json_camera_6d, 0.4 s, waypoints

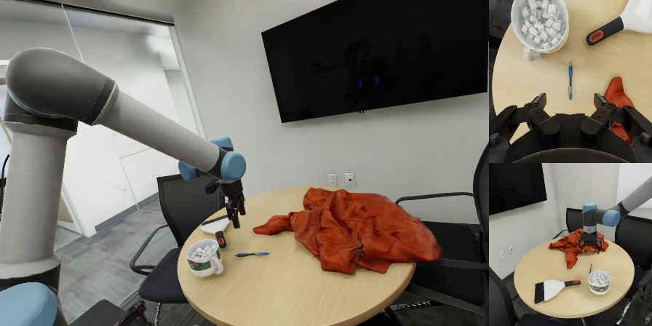R -16 204 864, 22 94 25, 21 -29 93, 85. Camera 561, -23 -94 -25
{"arm": {"position": [-0.016, 0.204, 0.864], "rotation": [-0.952, 0.159, 0.262, 0.208, -0.292, 0.933], "gripper": 0.085}}

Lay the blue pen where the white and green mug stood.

{"arm": {"position": [-0.015, 0.202, 0.864], "rotation": [-0.950, 0.162, 0.265, 0.210, -0.294, 0.933], "gripper": 0.085}}
